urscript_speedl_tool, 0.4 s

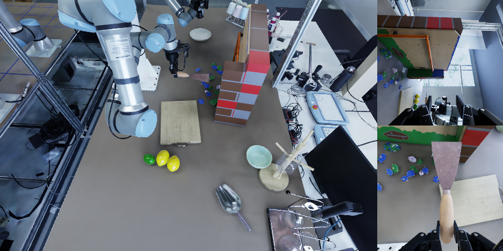R -70 758 907, 12 99 -5, -11 -4 -99, 29. L 100 649 1429, 28 -3 -96, 0 -100 4, 54. Camera 1000, 0 82 58, 100 -1 0

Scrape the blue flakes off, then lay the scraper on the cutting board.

speedl(in_tool([-0.080, 0.200, 0.170, 0.01, 0.01, -0.14]), a=5) # right
rq_move(254) # right
speedl(in_tool([0.000, 0.000, 0.000, 0.00, 0.00, 0.00]), a=5) # left
rq_move(95) # left
